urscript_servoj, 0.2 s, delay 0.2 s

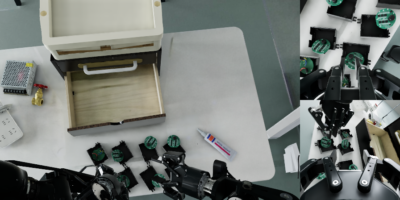R joints 22 -44 23 113 3 -9 -6, 281 -53 151, 40 74 -53, 84 -7 54, 61. L joints -84 6 32 -104 -115 13 -37, 267 59 66, 23 -22 -95, -85 -53 -8, 22. Camera 193 -29 1048, 32 -3 -95, -10 -100 0
servoj([0.3813, -0.7601, 0.4034, 1.9787, 0.0543, -0.1594, -0.1088]) # right
rq_move(77) # right
servoj([-1.4714, 0.1065, 0.5627, -1.8095, -2.0103, 0.2217, -0.6404]) # left
rq_move(192) # left

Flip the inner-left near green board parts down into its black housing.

rq_move(74) # right
servoj([-1.4812, 0.0865, 0.5894, -1.8069, -2.0234, 0.1909, -0.6372]) # left
rq_move(188) # left
